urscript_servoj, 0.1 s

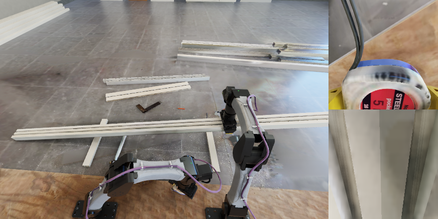R joints -2 116 119 -88 9 88, 396 -344 181, 7 -15 -99, -100 -1 -6, 64. L joints -77 127 105 -70 -2 -44, 104 -98 53, 3 3 -100, -53 -85 -4, 72. Camera -123 -26 845, 69 4 -73, 5 -100 0
servoj([-0.0269, 2.0300, 2.0686, -1.5377, 0.1539, 1.5369]) # right
rq_move(79) # right
servoj([-1.3378, 2.2083, 1.8334, -1.2202, -0.0315, -0.7730]) # left
rq_move(58) # left

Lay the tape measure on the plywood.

rq_move(193) # right
servoj([-1.4314, 2.1069, 1.7292, -1.1584, -0.0314, -0.7524]) # left
rq_move(173) # left
